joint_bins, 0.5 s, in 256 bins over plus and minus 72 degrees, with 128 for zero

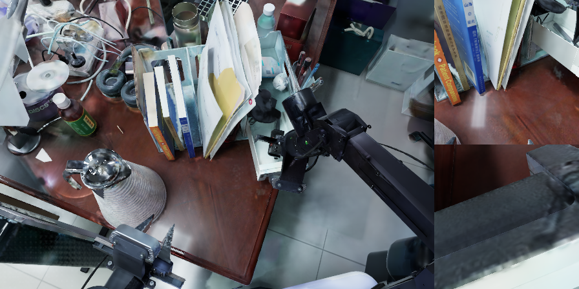R joints 12 99 82 -54 -4 -144, 382 -196 101, 26 15 -95, 36 90 24, 21. L joints -44 46 29 0 -8 0, 253 96 201, 76 -56 -32, -59 -80 -2, 41. Camera 151 8 779, 38 -8 -92, -22 -97 0

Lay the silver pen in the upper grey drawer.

128 128 129 127 128 128 63 128 128 128 128 128 128 122
